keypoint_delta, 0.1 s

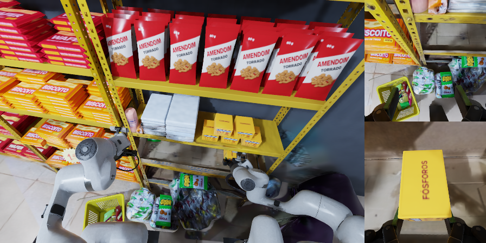R 377 1047 569, 5 64 77, 99 6 -11, 67. L -274 743 435, 4 87 49, 100 1 -8, 90. Camera 1146, 2 75 66, 100 -3 0

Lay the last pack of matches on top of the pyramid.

R488493485526494499447494511 L500500500
